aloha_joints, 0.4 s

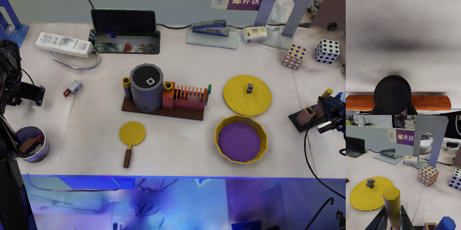R joints -35 93 44 26 -57 -21, 402 -417 157, 89 39 -23, 40 -92 0, 15. L joints 16 146 130 -63 -26 110, 490 522 14, 1 46 -89, -100 3 0, 19. Camera -11 8 840, 47 -2 -88, -2 -100 1
[0.279, 2.546, 2.266, -1.101, -0.446, 1.923, 0.21, -0.610, 1.629, 0.773, 0.453, -1.003, -0.358, 0.17]

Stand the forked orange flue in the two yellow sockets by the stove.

[0.274, 2.534, 2.332, -1.176, -0.446, 1.915, 0.00, -0.605, 1.626, 0.764, 0.467, -0.988, -0.349, 0.39]
